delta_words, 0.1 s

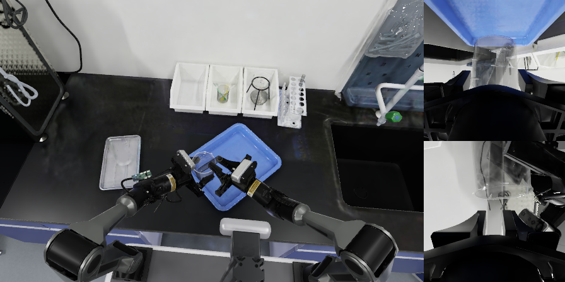R 27 726 375, -78 4 62, -62 -4 -78, 19. L -16 800 390, 73 42 54, -59 1 80, 69. Camera 975, 1 85 53, 100 -2 0

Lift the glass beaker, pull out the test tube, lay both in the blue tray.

R right 5 up 49 near 8 tipaway 1 ccw 1 tipleft 1 close 6 L left 1 up 6 away 1 tipaway 1 ccw 1 tipright 1 close 4
